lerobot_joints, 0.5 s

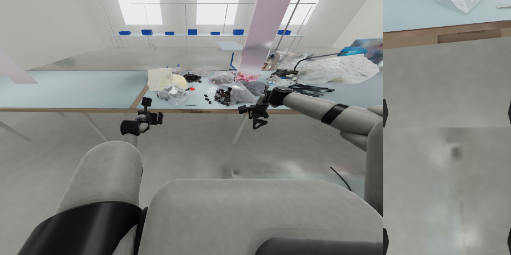R joints -44 58 -42 -100 -20 32 -82, 536 -309 97, 1 -3 -100, 99 -11 1, 89. L joints 11 23 17 -133 18 55 -15, 580 283 117, 88 -14 -45, -16 -99 0, 89. Torso joints 560. Base. Camera 62 58 534, 70 0 -71, 0 -100 0
{"right_j1.pos": -43.8, "right_j2.pos": 57.9, "right_j3.pos": -42.0, "right_j4.pos": -100.2, "right_j5.pos": -19.9, "right_j6.pos": 31.7, "right_j7.pos": -81.9, "right_grip.pos": 99, "left_j1.pos": 11.0, "left_j2.pos": 23.1, "left_j3.pos": 16.9, "left_j4.pos": -132.8, "left_j5.pos": 18.3, "left_j6.pos": 54.5, "left_j7.pos": -14.9, "left_grip.pos": 99, "t1.pos": 560.0, "forward.pos": 0.0, "left.pos": 0.0, "turn_left.pos": 0.0}

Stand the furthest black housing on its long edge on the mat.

{"right_j1.pos": -44.9, "right_j2.pos": 57.9, "right_j3.pos": -42.1, "right_j4.pos": -99.6, "right_j5.pos": -20.4, "right_j6.pos": 30.3, "right_j7.pos": -83.0, "right_grip.pos": 99, "left_j1.pos": 10.7, "left_j2.pos": 23.3, "left_j3.pos": 17.4, "left_j4.pos": -133.1, "left_j5.pos": 18.9, "left_j6.pos": 55.1, "left_j7.pos": -15.3, "left_grip.pos": 99, "t1.pos": 560.0, "forward.pos": 0.0, "left.pos": 0.0, "turn_left.pos": 0.0}
